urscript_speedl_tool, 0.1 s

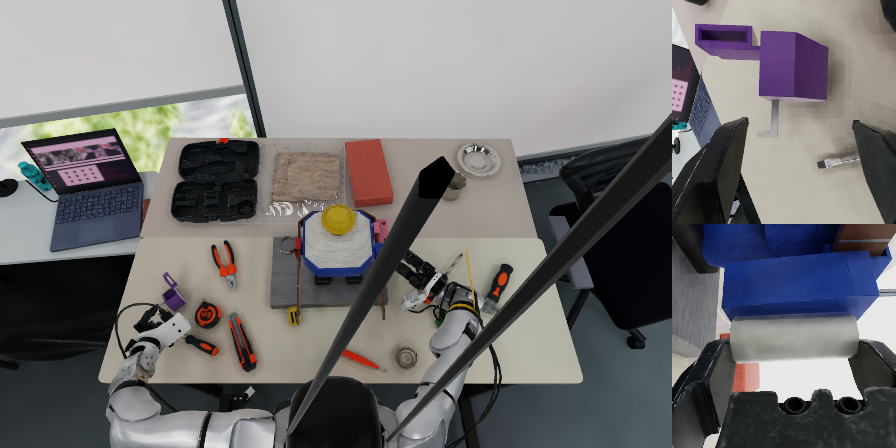R 152 865 396, -75 0 67, 1 -100 1, 64. L -416 925 265, -8 61 79, 50 71 -50, 55. Camera 981, 0 87 49, 100 0 0

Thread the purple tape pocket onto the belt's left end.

speedl(in_tool([0.003, 0.000, -0.004, 0.00, 0.02, -0.01]), a=5) # right
rq_move(186) # right
speedl(in_tool([-0.002, -0.007, 0.114, -0.02, 0.01, 0.02]), a=5) # left
rq_move(87) # left
